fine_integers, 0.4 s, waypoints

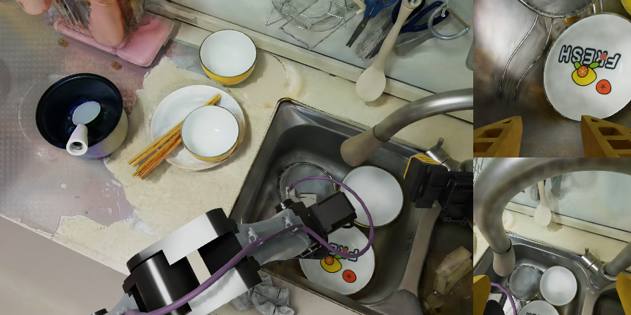R 272 -271 299, 83 1 -56, 1 -100 0, 93. L 205 -117 -53, 4 -20 -98, 0 -98 20, 43. Camera 69 22 809, 35 1 -94, 6 -100 1
27157,-27102,29931,-27666,-146,-14775,9300,20506,-11680,-5254,29435,-14,569,4261

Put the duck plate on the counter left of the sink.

27157,-27101,29935,-27665,-146,-14776,9300,20591,-13070,-7778,29890,175,-638,4254
